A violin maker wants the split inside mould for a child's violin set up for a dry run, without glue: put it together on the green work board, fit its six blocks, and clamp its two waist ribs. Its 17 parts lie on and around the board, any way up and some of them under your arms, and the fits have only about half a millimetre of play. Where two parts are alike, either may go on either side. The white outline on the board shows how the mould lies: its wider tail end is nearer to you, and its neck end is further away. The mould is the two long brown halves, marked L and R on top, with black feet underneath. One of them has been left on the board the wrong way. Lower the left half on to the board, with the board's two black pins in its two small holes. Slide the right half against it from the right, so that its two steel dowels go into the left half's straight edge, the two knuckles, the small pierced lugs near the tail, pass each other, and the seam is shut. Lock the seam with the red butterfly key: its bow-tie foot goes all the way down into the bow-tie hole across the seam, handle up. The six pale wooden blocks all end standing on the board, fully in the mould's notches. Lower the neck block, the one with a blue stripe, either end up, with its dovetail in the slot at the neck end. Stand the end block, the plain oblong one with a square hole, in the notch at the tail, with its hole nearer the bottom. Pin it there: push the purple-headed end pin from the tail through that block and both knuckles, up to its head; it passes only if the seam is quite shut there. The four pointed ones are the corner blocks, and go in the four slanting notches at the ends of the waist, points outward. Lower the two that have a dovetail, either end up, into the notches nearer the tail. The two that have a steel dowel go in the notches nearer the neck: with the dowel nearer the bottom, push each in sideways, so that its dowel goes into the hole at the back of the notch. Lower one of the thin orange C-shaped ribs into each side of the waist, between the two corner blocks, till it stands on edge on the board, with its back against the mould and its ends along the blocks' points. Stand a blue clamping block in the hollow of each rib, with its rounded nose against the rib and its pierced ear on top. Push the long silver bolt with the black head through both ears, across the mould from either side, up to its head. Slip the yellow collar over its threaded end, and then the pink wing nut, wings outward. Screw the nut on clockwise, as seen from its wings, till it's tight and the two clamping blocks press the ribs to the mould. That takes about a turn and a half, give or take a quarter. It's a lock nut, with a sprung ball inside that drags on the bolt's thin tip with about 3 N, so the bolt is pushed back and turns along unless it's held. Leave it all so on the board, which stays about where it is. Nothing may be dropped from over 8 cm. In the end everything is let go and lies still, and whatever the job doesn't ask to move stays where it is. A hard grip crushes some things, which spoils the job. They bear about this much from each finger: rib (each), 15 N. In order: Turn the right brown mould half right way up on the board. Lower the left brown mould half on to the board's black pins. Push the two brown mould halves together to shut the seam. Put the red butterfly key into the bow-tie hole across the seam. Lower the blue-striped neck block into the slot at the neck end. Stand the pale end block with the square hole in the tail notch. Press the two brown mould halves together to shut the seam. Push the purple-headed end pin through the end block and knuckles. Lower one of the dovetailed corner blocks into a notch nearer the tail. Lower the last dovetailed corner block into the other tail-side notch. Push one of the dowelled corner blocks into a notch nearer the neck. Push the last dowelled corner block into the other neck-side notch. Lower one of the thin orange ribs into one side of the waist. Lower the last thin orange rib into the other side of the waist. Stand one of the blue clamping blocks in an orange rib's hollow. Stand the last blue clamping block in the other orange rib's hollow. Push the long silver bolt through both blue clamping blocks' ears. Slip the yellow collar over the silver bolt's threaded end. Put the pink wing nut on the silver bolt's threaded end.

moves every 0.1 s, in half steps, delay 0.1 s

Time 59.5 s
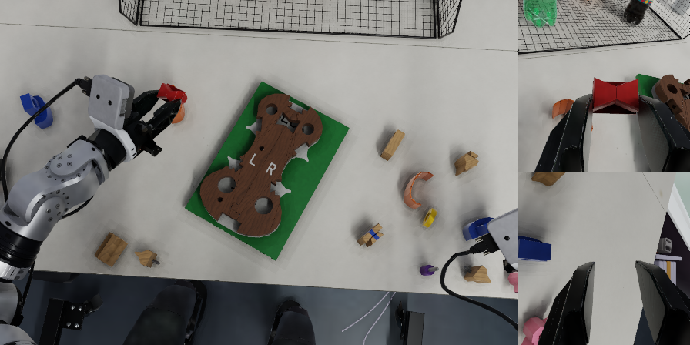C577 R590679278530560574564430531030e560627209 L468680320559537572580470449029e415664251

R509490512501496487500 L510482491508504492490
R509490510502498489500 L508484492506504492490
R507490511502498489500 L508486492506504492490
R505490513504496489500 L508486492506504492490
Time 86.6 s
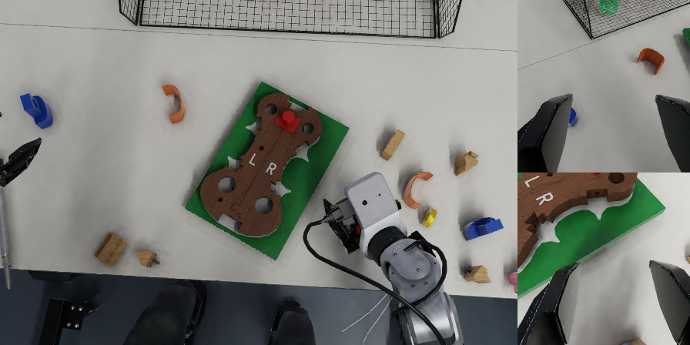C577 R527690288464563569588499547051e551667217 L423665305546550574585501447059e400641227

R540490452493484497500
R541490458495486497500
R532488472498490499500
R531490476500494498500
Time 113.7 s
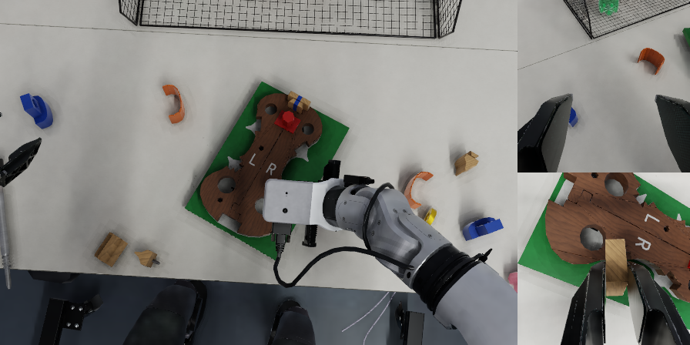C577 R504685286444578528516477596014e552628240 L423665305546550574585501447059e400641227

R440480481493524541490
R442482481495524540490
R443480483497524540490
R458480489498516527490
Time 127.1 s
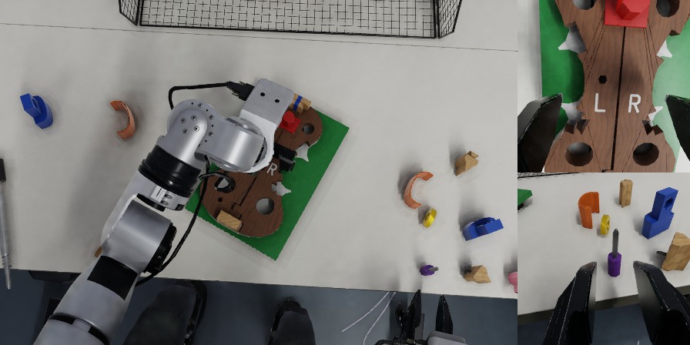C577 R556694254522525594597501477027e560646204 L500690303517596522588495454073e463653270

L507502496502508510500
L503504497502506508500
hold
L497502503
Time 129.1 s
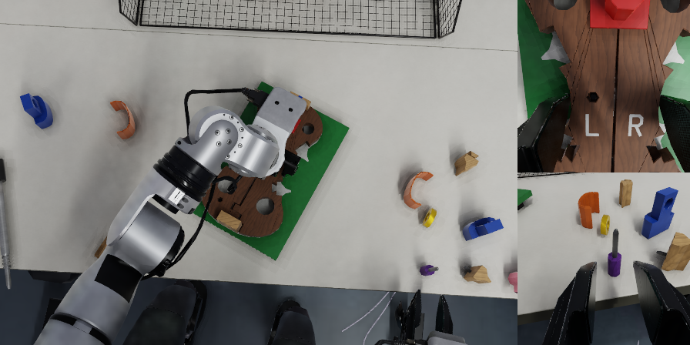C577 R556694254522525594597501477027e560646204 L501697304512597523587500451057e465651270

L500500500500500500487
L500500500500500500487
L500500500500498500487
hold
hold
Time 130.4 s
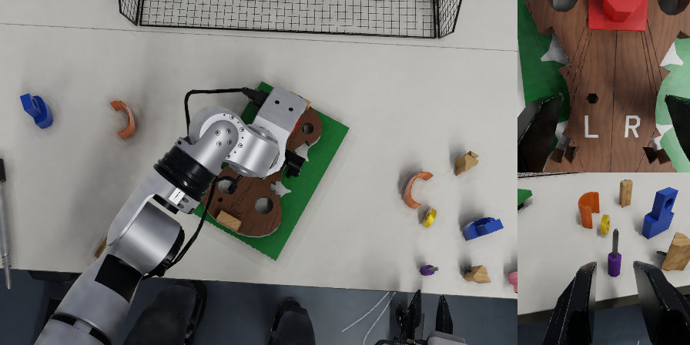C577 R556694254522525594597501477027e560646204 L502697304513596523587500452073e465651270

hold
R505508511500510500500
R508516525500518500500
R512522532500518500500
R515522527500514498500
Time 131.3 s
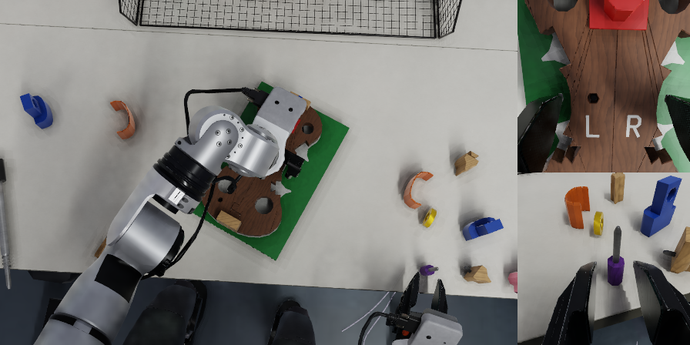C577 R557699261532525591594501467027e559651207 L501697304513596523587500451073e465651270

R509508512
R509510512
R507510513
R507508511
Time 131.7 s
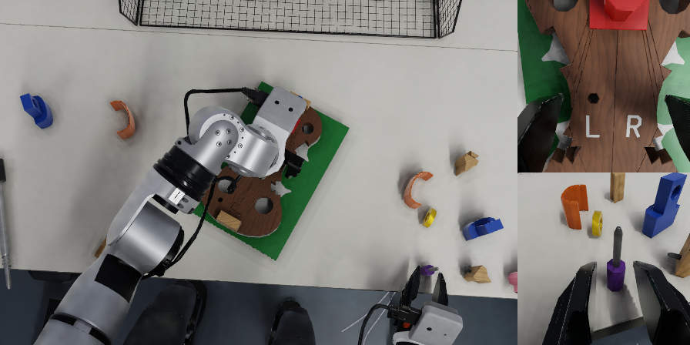C577 R558701263532525591594501467027e559653208 L501697304513596523587500451073e465651270

R505504505500500500478
R502502501500500500478
R502500501500500500489
R502498501500500500493
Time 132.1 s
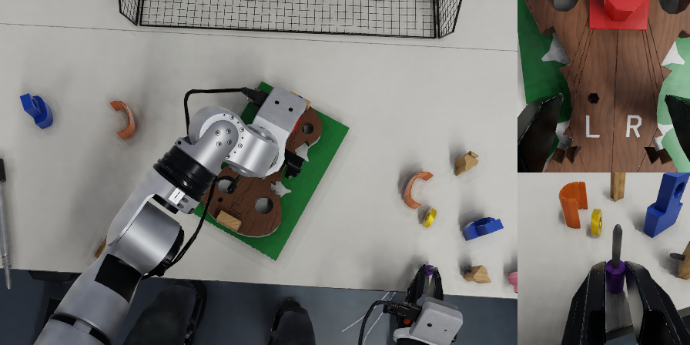C577 R558701263531525591594501467013e559653208 L501697304513596523587500451073e465651270

R502498501500502500493
R502498501500502500493
hold
hold
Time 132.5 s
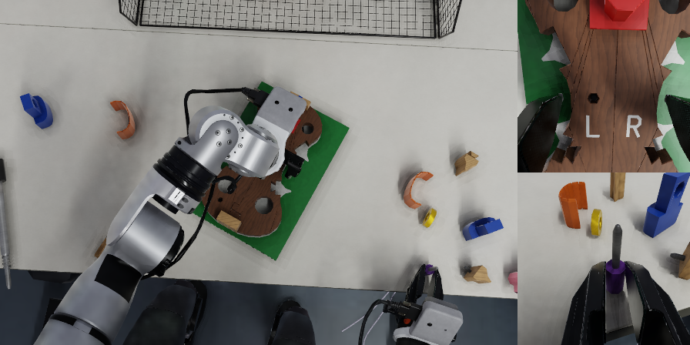C577 R558701263532525591594501467013e559653208 L501697304513596523587500451073e464651270

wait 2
R500482500 L497484497
R499466502 L497468495
R487454507499492506490 L496458491494498491500
R470454513501484512490 L494458491490498482500
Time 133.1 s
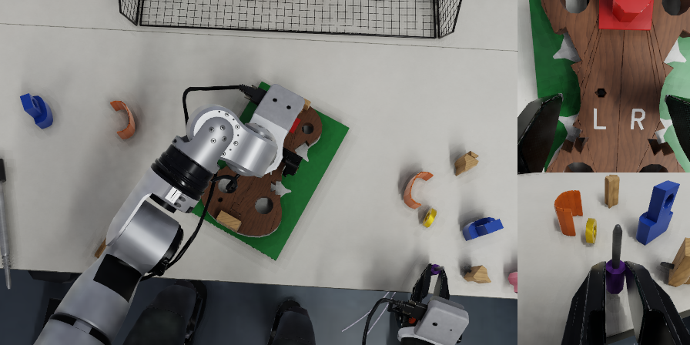C577 R559696264532525591594501467013e560649208 L500693304511596524588502452073e463652270

R457464516497476521490 L485468495486498468460
R449474518494470528490 L478476501483498461460
R445478521493466532490 L475482506483496455468
R443482521493466532490 L477482505483496453487
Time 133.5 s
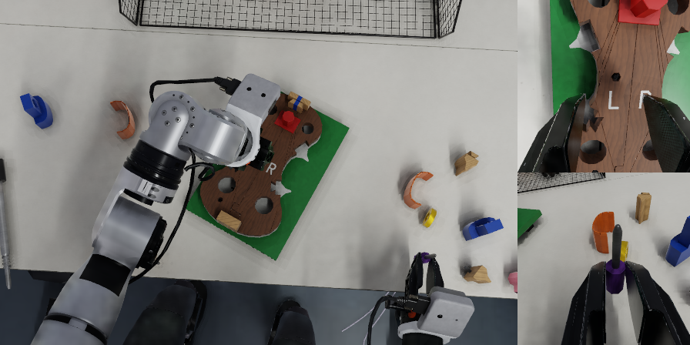C577 R552689268512529595598513484013e561641208 L495689305528595517588482455032e457653271

R441484522491466533490 L476484503485496452500
R443484521491466533490 L475482506487496452500
R443482521491466533490 L476484503489496453500
R444480523493464532490 L469486507492494457500
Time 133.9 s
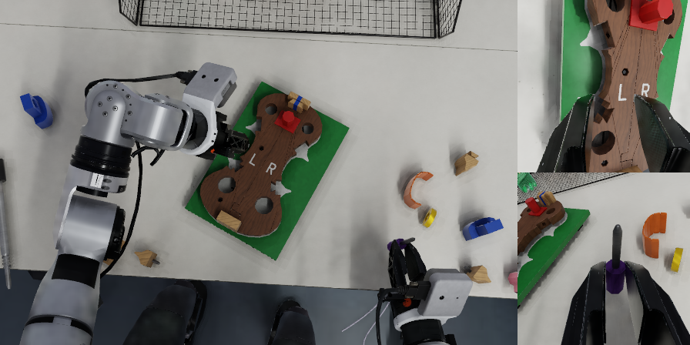C577 R543686271490533594596529501013e561635209 L490687306550586511582457461028e447654272

R442476526495464532490 L469484507493494454500
R444476525495464532490 L465482510493492454500
R444474525495466530490 L464482513497490453500
R447474527495466530490 L462480513500490455500
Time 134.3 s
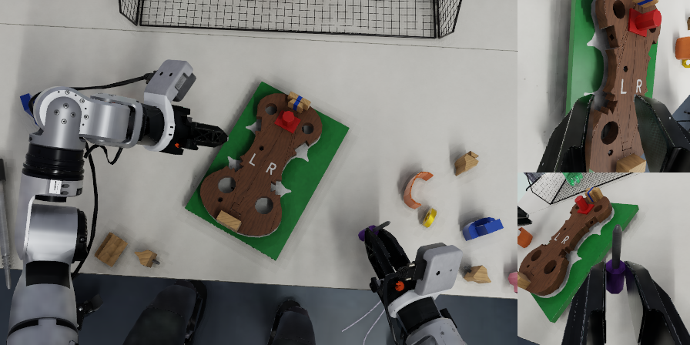C577 R532682276461531587585549521013e561633211 L482684308573568511567433469028e434655269

R447472527495464530490 L464478513504490454500e441496477
R447472529495464532490 L466476512506492454500e447494475
R447470529497464531490 L469474507507492451500
R448464533499466531490 L474470504509492451500
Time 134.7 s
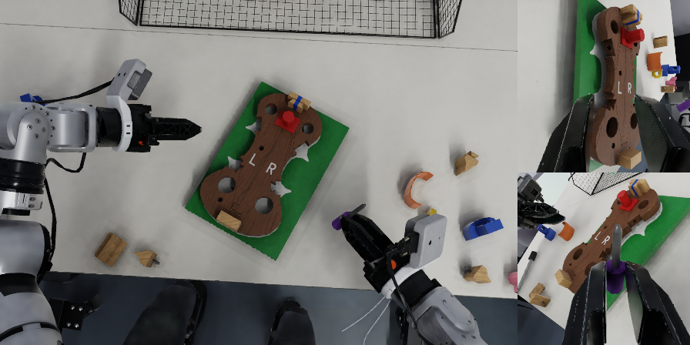C577 R522679279438526574568565534013e561636214 L475681309587546516549418470028e425656265

R449452537503466530490 L468470505514490454500
R452446540504466528490 L470464503518492455500
R453454536501466529490 L480456494522492454500
R454458533499466529490 L489454486525494457500
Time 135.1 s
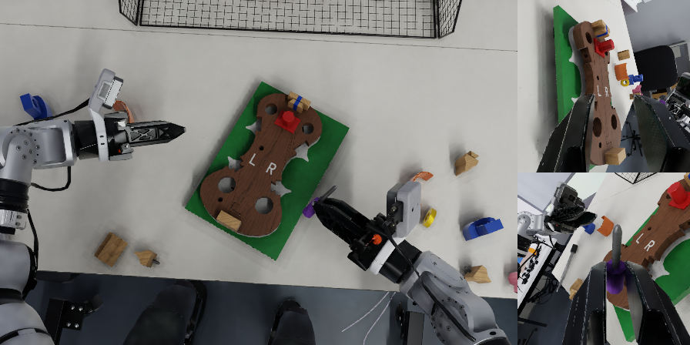C577 R514675284422516561550575544013e561643218 L471679309594525521531411467028e421659260

R458462530499468531490 L513444468527496457500
R459464528497468530490e473542560 L533438457529498458500
R473474518499478521490e477536540 L529446467524498470500
R478472520500482516490 L532450470520498479500
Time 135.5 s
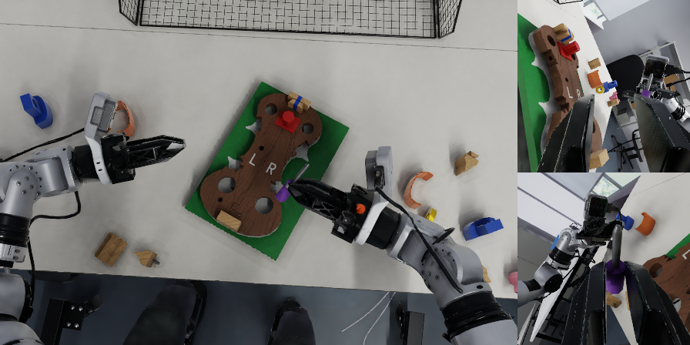C577 R504670288409501541523584550013e556650229 L474673301597499523510411455028e418666251

R482470521502484516490 L532460468513498487500
R473472518502482518490 L536466461509498488500
R483478514501486514490 L526468471508498490500
R484480512501488512490e473520527 L520474479504496493500
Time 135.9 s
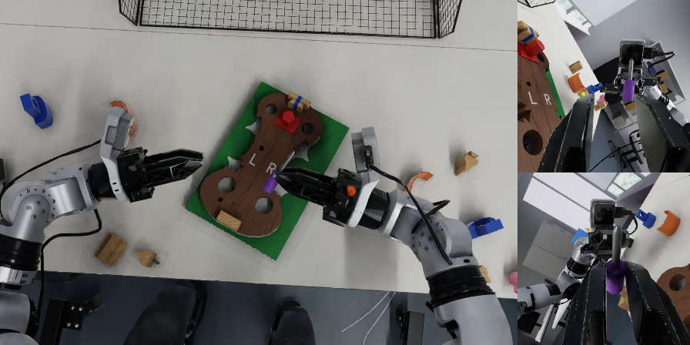C577 R501667291406494533512585551013e552653236 L481668294597493522506414449028e418670246

R482478512501488512490e473520527 L515480484501496494500
R485474514503490514490 L513484485501496494500e515520484
R493476514504494509490 L510486489e515520486
R491476512504494509490 L506490490
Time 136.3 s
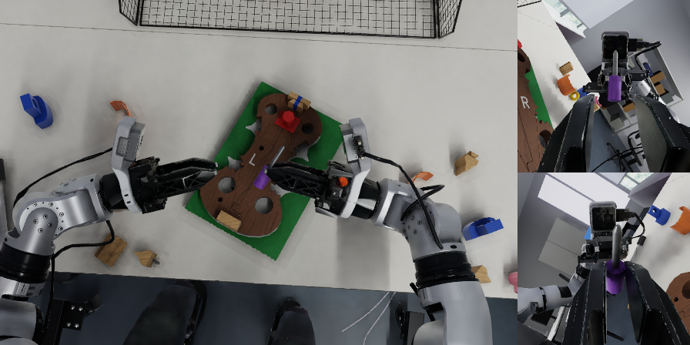C577 R498666292404489527504587549013e548655240 L484665291597489522503415448028e419673244

R490478509504492509490 L503496493
R488480509504492507490 L504496491
R487482507502492508490 L504494491
R489484507502494508490 L503492493
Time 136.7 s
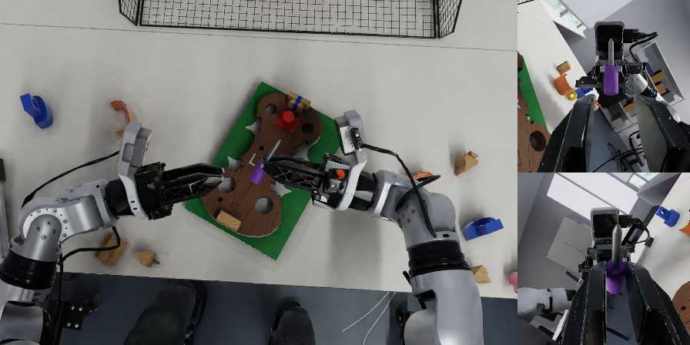C577 R497665293404486524500587550013e546655242 L486665289597491523505415447028e421675243

R493486504503496505490 L500494498e511510493
R495486503 L496496501e509510496
R495484503 L494500501
R495484503 L491502504
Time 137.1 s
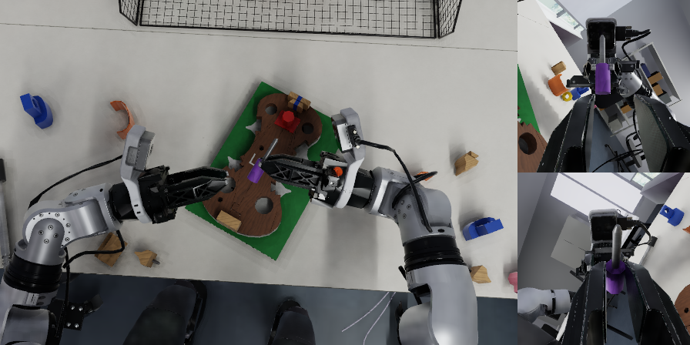C577 R497665293404485523498587549013e545655244 L487664288597490523503415448028e422676242

R495484503 L493500504
R497486503 L495500503
R499490502 L495502503
R500492502
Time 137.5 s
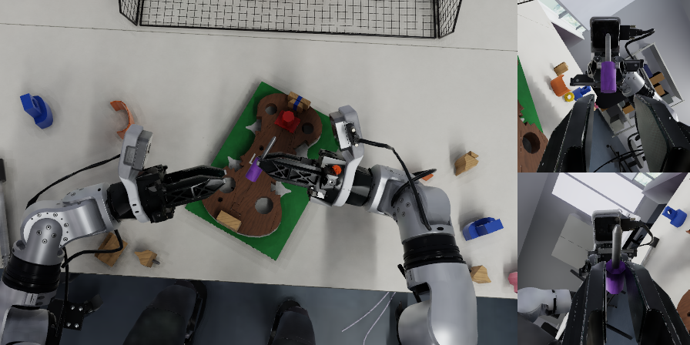C577 R496664293404484522497586550013e545655244 L486664289597490523504415448028e422676242

R500496502
hold
hold
hold
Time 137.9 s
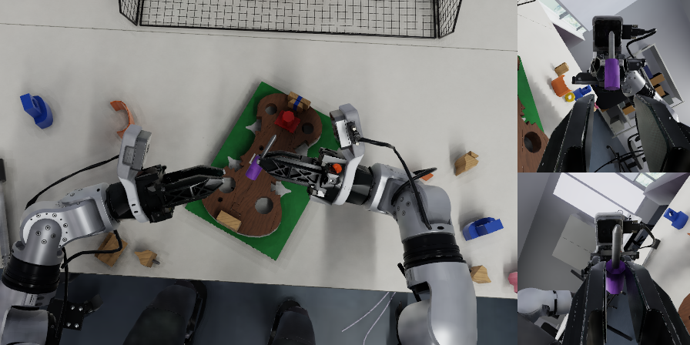C577 R496663294404483522496586551013e545654244 L486664289597490524504415448028e422676242

hold
L515498503
L528496506500502498500
L532496507
L528500506
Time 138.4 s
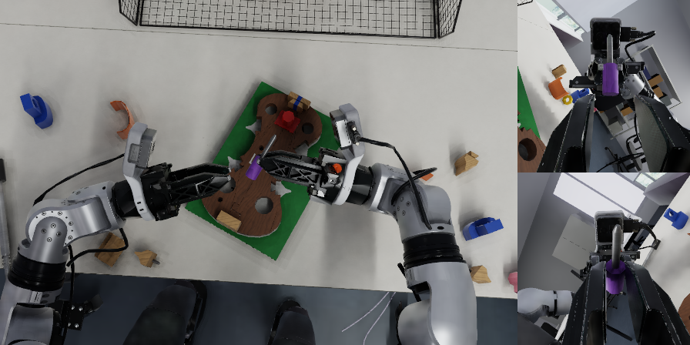C577 R496663294404483522496586551013e545654244 L489663290597488523502415448028e424677243

L524502505
L524502505
L522502505
L515504503
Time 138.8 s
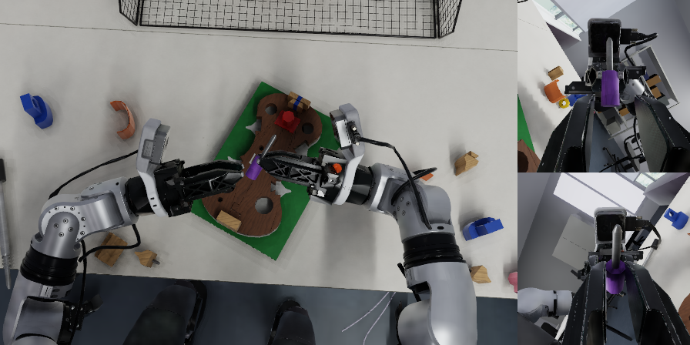C577 R496663294404483522496586551013e545654244 L492663290597488523502414449028e427677245

L515504503e522508505
L517502502e524508505
L517500504
L509502504503500505478
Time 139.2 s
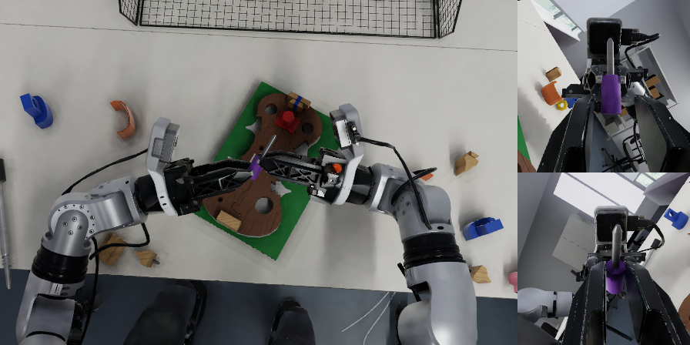C577 R496663294404483522496586551013e545654244 L495663291597488523501414449028e430679245

L507502503503500503478
L504504499501500504489
L504502499500502502494
L504502499500502502494
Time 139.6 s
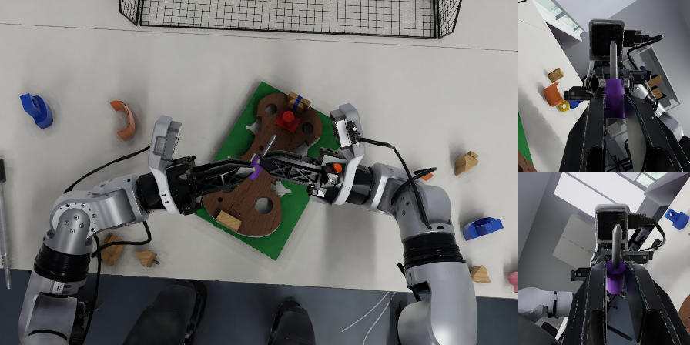C577 R496663294404483522496586551013e545654244 L495663291597489523502414449013e430679246

L504502499500502502494
L504502499
L504502499
L503502497
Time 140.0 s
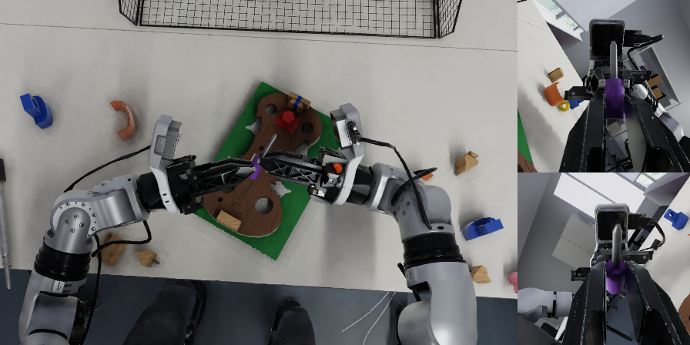C577 R496663294404483522496586551013e545654244 L496663292597489523502414449013e430678246

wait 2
R498500499500500500514
R498500499500500500514
R498498499500500500511
L497494505
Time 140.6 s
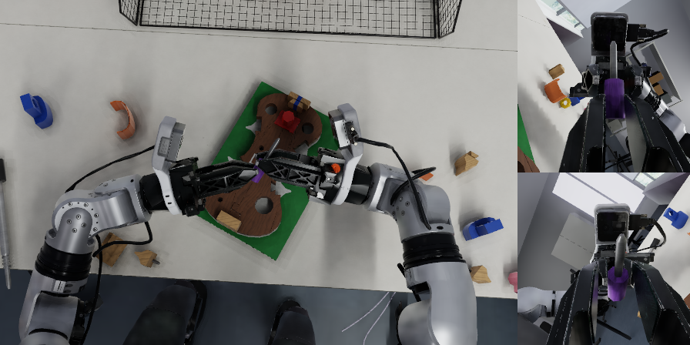C577 R496663294404484522497586551025e545654244 L496664291597490522503414449013e431678246

L497496505
L497496505
L497496503
R519504495
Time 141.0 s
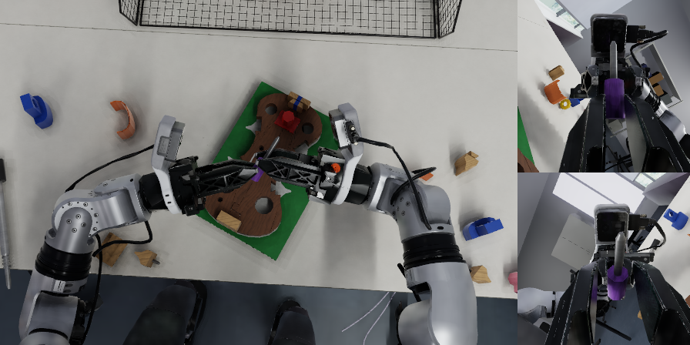C577 R496663294404483522497586551025e545654244 L496663291597490522503414448013e431678246

R535506492
R547510489
R549518489
R554516485501508485534 L491506486503494514490
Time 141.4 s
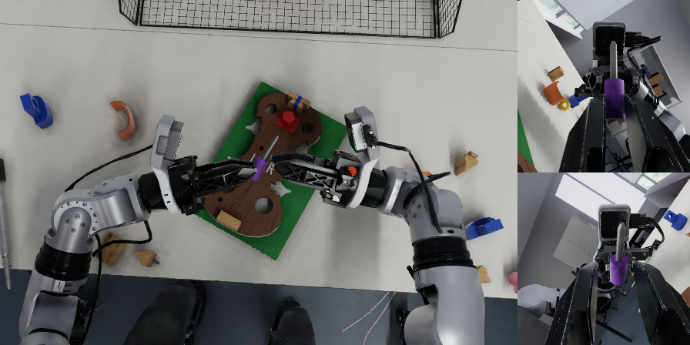C577 R502663292404481522495586551025e548653241 L496663291597489522503414448013e430678245

R559514482503518470534 L483514473505490530490
R563506479508522463522 L478516460509490539490
R553496480510522465505 L478516458509490539490
R553496481510524465500 L476522458508490541490e479500472
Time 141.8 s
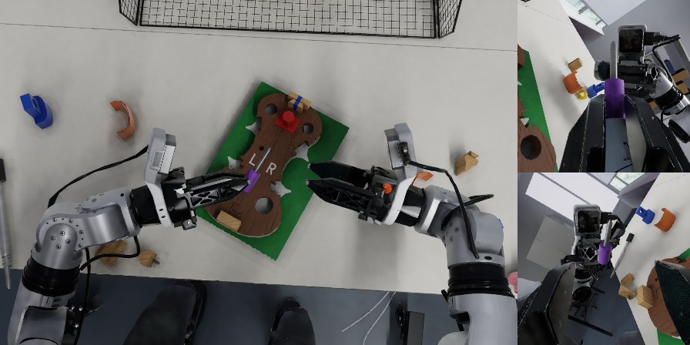C577 R513666289405498532516584551059e554650234 L493666287596506528520418447013e427678242

R556496483510524465500 L476524458508490541490e479498472
R556494485513524466500e523478439 L476528458508490541490
R560494484513524466500e517478441 L474532459508488541490
R562494485512526462500 L474534459507488539490
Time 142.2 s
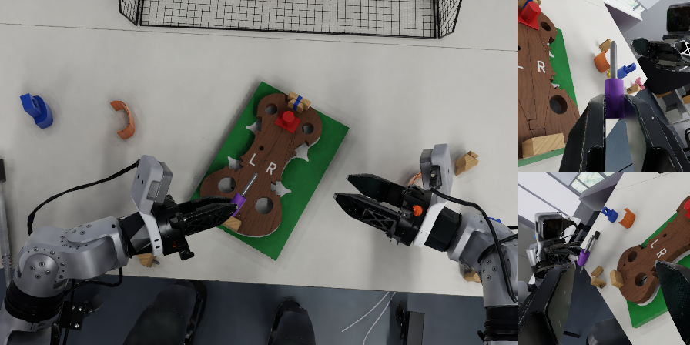C577 R524667285414517548543576550060e560644222 L488671279588530536547430446013e422677237

R565492487513526460500 L476536460507488539490
R563492487514526462500 L476540458508490541490e466480477
R563490487514526464500 L476542458506490542490e466478479
R565488489514526462500 L474546459506488542490
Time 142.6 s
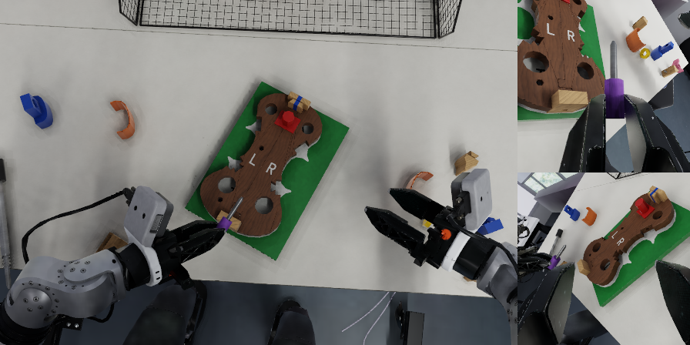C577 R536667281429534561567560544060e561637212 L484678272576549543565446447013e420677232

R565488489514526462500e492448457 L475548463507486539490
R566488491514524464500e485434469 L473556465508486543490
R564480493518524461500 L474560467508488545490
R567472499522524460500 L479570478509496539490
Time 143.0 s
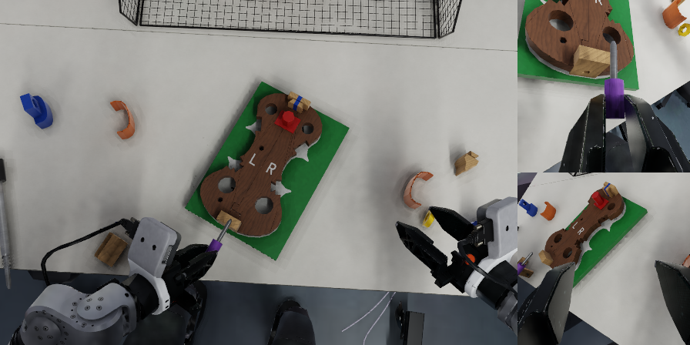C577 R548668277448547572584541535060e559626206 L481686267559563551580463453013e427681225

R566486493518526463500 L487572489506500525490
R550496493512520479500 L486558501504498518490
R553512481501520479500 L484538502501500514490
R555514479501520477500 L497514497e388462514
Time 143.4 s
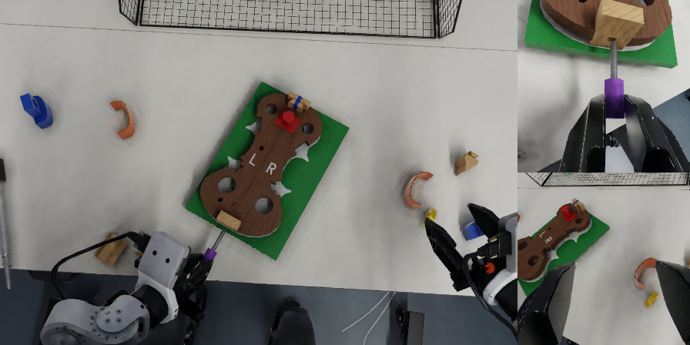C577 R554665277462547580592525529060e555615207 L479695266552568552584473452013e436684219

R556506483504520474500 L499508494e372452522
R538504487502514483500e497498486 L506502490
R535504490501512485500e500504484 L527488492498496484490
R533512484496510484500 L507496496
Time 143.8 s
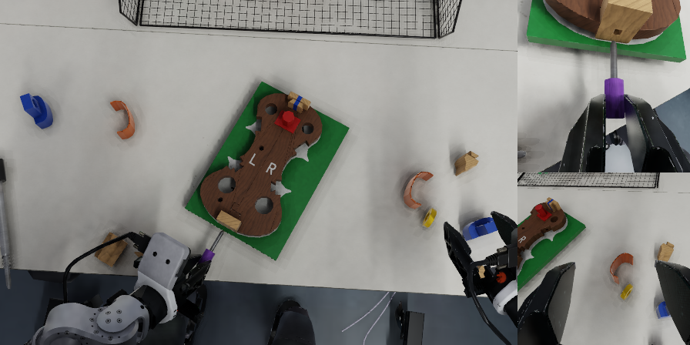C577 R560663276475545586597514521060e554613206 L479696266552568553584473452013e422679221

R536524477492512483500 L503500495
R531512485496510484500
R530506487498508484500
R530506487498508484500
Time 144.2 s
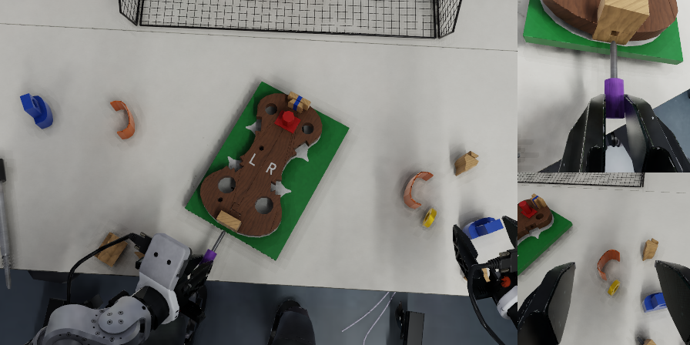C577 R564665274482548586598509516060e554614204 L479696266551568553584474452013e421678221

R530506487498508484500e501506485 L501496498
R522506489499506488500e503508485 L502496500
R517514486494504493500
R516526480489504496500
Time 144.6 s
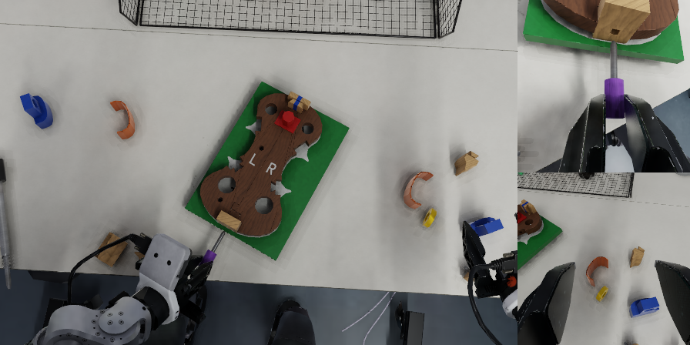C577 R566664274487547587599503513060e554614203 L479696266551568553584474452013e421678221

R512514489493502496500
R512510491495502495500
R511508493497500495500
R511506493
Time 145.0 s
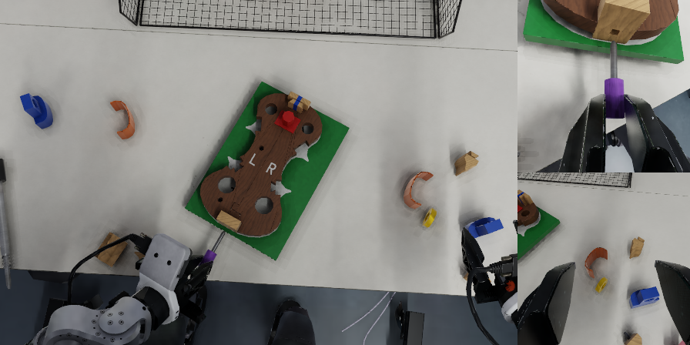C577 R567666273488549586599502513060e554614203 L479696266551568553584474452013e421678221

R507504496
hold
hold
hold
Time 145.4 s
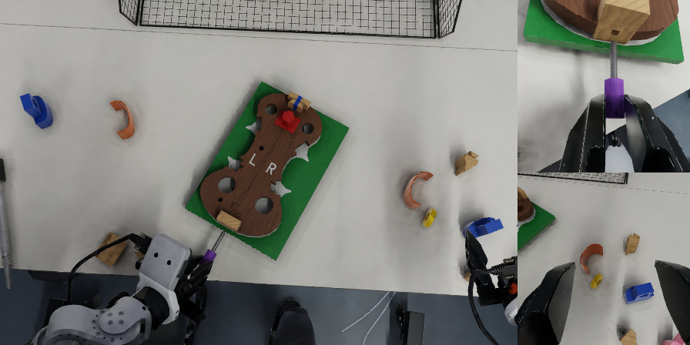C577 R568666273489550586599501512060e554614203 L479696266551568553584474452013e421678222

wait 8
L502498501
L505496505
L506498509
L506500509
L504508509
L502512510
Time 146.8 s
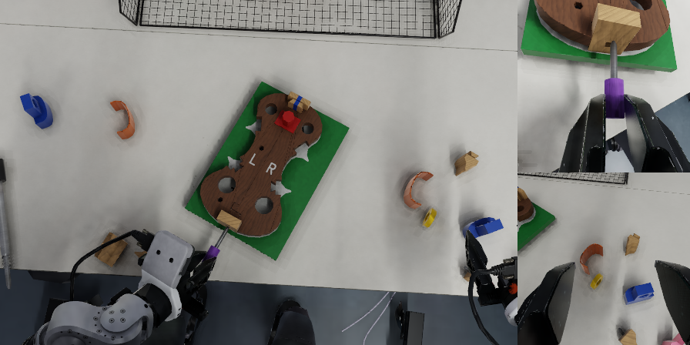C577 R568666273489550586599501512060e554614203 L480694267552566554583474451013e422679224

L505512513496496501490
L500500500500500500490
L500500500
hold
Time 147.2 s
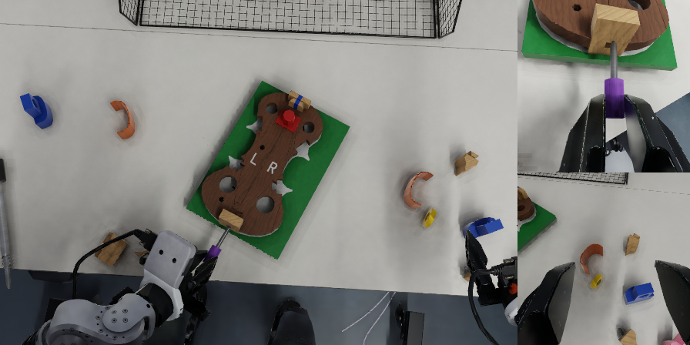C577 R568666273489550586599501512060e554614203 L481694267552566554583476450013e422679225

hold
hold
hold
L500500498496498501490
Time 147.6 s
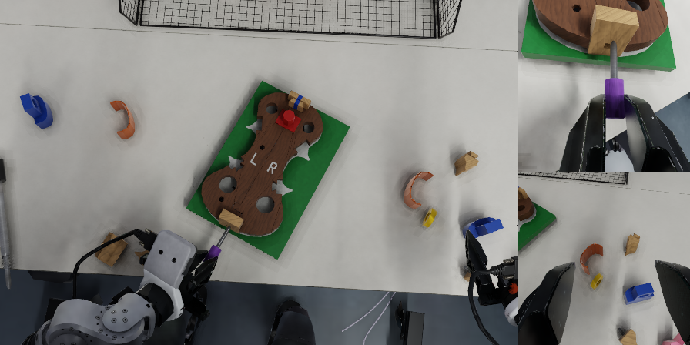C577 R568666273489550586599501512060e554614203 L481694267552566554583475450013e422679225

L499498494490496502490
L497506495492496502490
L495516495494498501490
L490522500
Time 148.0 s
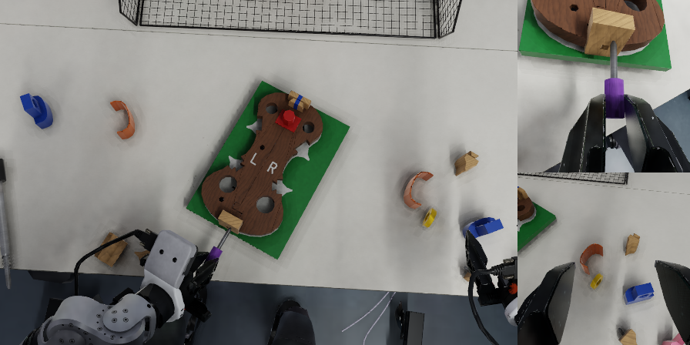C577 R568666273489550586599501512060e554614203 L481693266552568552583473451013e423680226

L487516507
L490512509499496504490
L491510506499496504490
L491512506497496505490
